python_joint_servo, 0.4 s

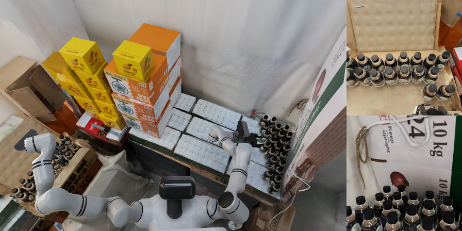R joints 62 83 -145 -55 30 108 120, 400 -525 132, 3 -92 -40, -100 -3 1, 48. L joints 58 0 37 66 60 85 -219, 265 585 331, 23 33 -92, 85 -52 3, 24. Camera -141 -12 1303, 54 1 -84, -3 -100 -2
right.servo_j([1.090, 1.455, -2.526, -0.956, 0.524, 1.878, 2.098])
right.gripper.move(0.048)
left.servo_j([1.004, 0.004, 0.639, 1.146, 1.041, 1.477, -3.815])
left.gripper.move(0.024)

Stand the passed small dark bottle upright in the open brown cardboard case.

right.servo_j([1.092, 1.464, -2.522, -0.926, 0.526, 1.878, 2.107])
right.gripper.move(0.047)
left.servo_j([1.020, 0.021, 0.655, 1.118, 1.027, 1.470, -3.823])
left.gripper.move(0.000)
